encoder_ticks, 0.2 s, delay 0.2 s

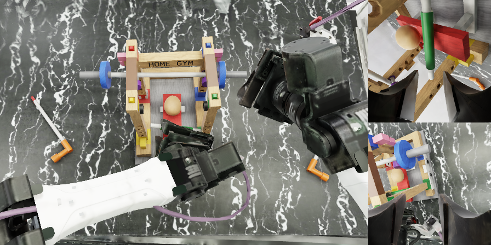R joints 25 77 78 -48 7 39, 322 -160 257, 67 16 -72, -16 -92 -36, 48. L joints -65 113 85 -49 -42 42, 282 13 124, 68 14 -72, -73 26 -63, 33. Camera 61 -27 803, 34 0 -94, 4 -100 2
2330,2927,2938,1504,2132,2490,48,1313,3334,3017,1489,1570,2526,33

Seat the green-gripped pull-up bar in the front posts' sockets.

2330,2927,2938,1504,2132,2490,47,1327,3353,3015,1536,1579,2542,33
